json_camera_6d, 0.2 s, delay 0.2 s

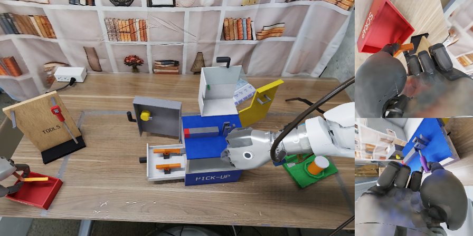R 158 89 630, -7 -11 99, 100 -7 6, 13, tips -50 -146 234, -49 -168 234, -21 -135 138, -1 -137 134, 13 -143 127. L -507 206 748, 5 42 91, 14 -90 41, 7, tips -58 157 213, -59 175 214, -33 154 123, -15 157 118, 1 164 112. Camera 789, 0 -63 -78
{"right": {"position": [0.158, 0.089, 0.630], "rotation": [-0.061, -0.992, -0.111, 0.996, -0.068, 0.064], "gripper": 0.013, "thumb": [-0.050, -0.146, 0.234], "index": [-0.049, -0.168, 0.234], "middle": [-0.021, -0.135, 0.138], "ring": [-0.001, -0.137, 0.134], "little": [0.013, -0.143, 0.127]}, "left": {"position": [-0.507, 0.206, 0.748], "rotation": [-0.988, -0.111, 0.104, 0.145, -0.901, 0.409], "gripper": 0.007, "thumb": [-0.058, 0.157, 0.213], "index": [-0.059, 0.175, 0.214], "middle": [-0.033, 0.154, 0.123], "ring": [-0.015, 0.157, 0.118], "little": [0.001, 0.164, 0.112]}}

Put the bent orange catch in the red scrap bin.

{"right": {"position": [0.158, 0.089, 0.630], "rotation": [-0.061, -0.992, -0.110, 0.996, -0.068, 0.064], "gripper": 0.000, "thumb": [-0.050, -0.145, 0.234], "index": [-0.049, -0.167, 0.234], "middle": [-0.021, -0.135, 0.138], "ring": [-0.001, -0.137, 0.134], "little": [0.013, -0.143, 0.127]}, "left": {"position": [-0.506, 0.207, 0.762], "rotation": [-0.987, -0.103, 0.124, 0.145, -0.901, 0.410], "gripper": 0.000, "thumb": [-0.058, 0.156, 0.213], "index": [-0.059, 0.176, 0.214], "middle": [-0.033, 0.154, 0.123], "ring": [-0.015, 0.157, 0.118], "little": [0.001, 0.164, 0.112]}}
